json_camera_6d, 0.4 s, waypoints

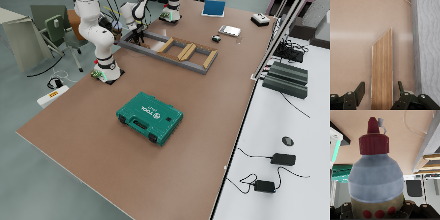R -368 -579 1263, 73 68 0, 60 -65 47, 67. L -225 -635 1528, 28 68 67, -48 71 -52, 60. Camera 869, -1 -59 -80
{"right": {"position": [-0.368, -0.579, 1.263], "rotation": [-0.316, 0.346, 0.884, 0.601, -0.647, 0.468], "gripper": 0.067}, "left": {"position": [-0.225, -0.635, 1.528], "rotation": [0.830, 0.179, -0.528, -0.481, 0.709, -0.516], "gripper": 0.060}}

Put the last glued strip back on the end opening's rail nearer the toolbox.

{"right": {"position": [-0.368, -0.578, 1.263], "rotation": [-0.315, 0.346, 0.884, 0.601, -0.648, 0.468], "gripper": 0.030}, "left": {"position": [-0.226, -0.631, 1.529], "rotation": [0.831, 0.177, -0.528, -0.480, 0.709, -0.517], "gripper": 0.007}}
